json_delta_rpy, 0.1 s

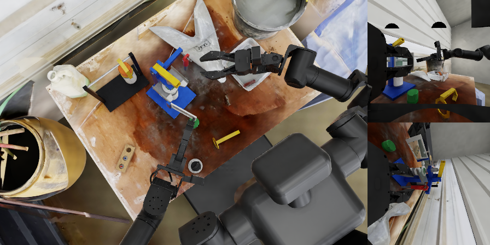R 466 -76 174, 54 81 -24, 83 -55 0, 46. L 315 86 168, 60 -80 -1, -1 1 -100, 26. Camera 226 175 1210, 10 -7 -99, -57 -82 0

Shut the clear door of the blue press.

{"right": {"position": {"x": 14.2, "y": 6.2, "z": 2.9}, "rotation": {"roll": -0.3, "pitch": 0.3, "yaw": 0.8}, "grip": 0.41}, "left": {"position": {"x": 3.6, "y": -9.1, "z": -0.6}, "rotation": {"roll": -0.1, "pitch": 0.0, "yaw": 1.4}, "grip": 0.15}}
